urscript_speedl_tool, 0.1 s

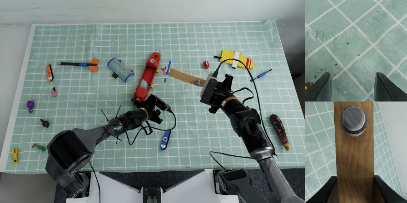R 219 683 323, -17 61 77, 27 -72 64, 30. L 12 886 303, 39 80 46, 76 0 -65, 38. Camera 928, 0 93 36, 100 0 0

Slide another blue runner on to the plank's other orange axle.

speedl(in_tool([0.000, 0.000, 0.000, 0.00, 0.00, 0.00]), a=5) # right
rq_move(213) # right
speedl(in_tool([-0.036, 0.037, -0.013, 0.13, -0.43, -0.55]), a=5) # left
rq_move(159) # left
